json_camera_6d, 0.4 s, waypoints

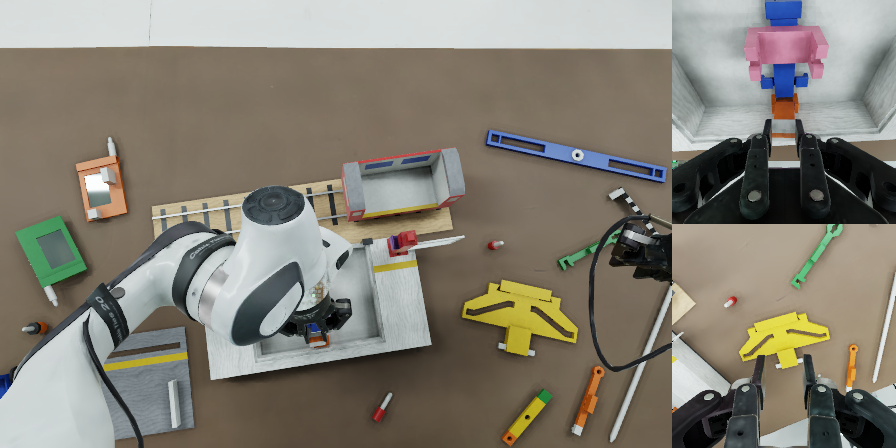R 392 54 616, -1 15 99, 88 48 -7, 30. L -34 187 783, 10 61 78, 99 -14 -2, 26. Camera 873, 1 -15 -99
{"right": {"position": [0.392, 0.054, 0.616], "rotation": [0.484, -0.864, 0.139, 0.875, 0.479, -0.066], "gripper": 0.030}, "left": {"position": [-0.034, 0.187, 0.783], "rotation": [-0.100, -0.779, 0.619, 0.990, -0.143, -0.020], "gripper": 0.026}}

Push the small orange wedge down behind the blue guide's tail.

{"right": {"position": [0.392, 0.054, 0.617], "rotation": [0.492, -0.860, 0.137, 0.871, 0.487, -0.066], "gripper": 0.029}, "left": {"position": [-0.035, 0.189, 0.788], "rotation": [-0.098, -0.779, 0.620, 0.990, -0.141, -0.020], "gripper": 0.000}}
